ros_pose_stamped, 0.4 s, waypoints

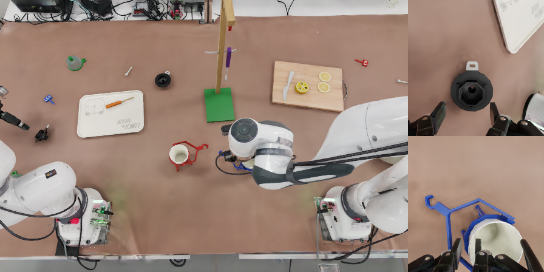R 162 -119 113, 4 -12 -99, 15 -98 13, 20. L 322 813 74, -29 -59 -75, -31 -69 66, 60. Camera -92 24 1045, 36 1 -93, 0 -100 -1
right_pose: {position: {x: 0.1620, y: -0.1188, z: 0.1127}, orientation: {x: 0.995, y: 0.077, z: 0.017, w: 0.064}}
right_gripper: {position: 0.0203}
left_pose: {position: {x: 0.3224, y: 0.8131, z: 0.0743}, orientation: {x: 0.914, y: -0.201, z: -0.085, w: 0.341}}
left_gripper: {position: 0.0600}

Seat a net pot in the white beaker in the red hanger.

right_pose: {position: {x: 0.1612, y: -0.1198, z: 0.1453}, orientation: {x: 0.995, y: 0.078, z: 0.016, w: 0.065}}
right_gripper: {position: 0.0200}
left_pose: {position: {x: 0.3136, y: 0.7923, z: 0.0530}, orientation: {x: 0.911, y: -0.211, z: -0.074, w: 0.347}}
left_gripper: {position: 0.0603}
